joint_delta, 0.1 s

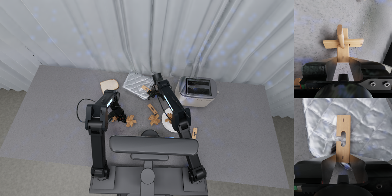R joints 20 160 143 -51 -11 146, 554 -5 53, 24 31 -92, 83 -56 3, 27. L joints -3 136 90 -69 21 -117, 323 175 56, -43 -34 -84, -75 -39 54, 27. Camera 73 25 1054, 39 0 -92, 3 -100 1

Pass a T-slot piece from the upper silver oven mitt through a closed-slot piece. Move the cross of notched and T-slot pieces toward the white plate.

R500492514479500500488 L499492501489499499488
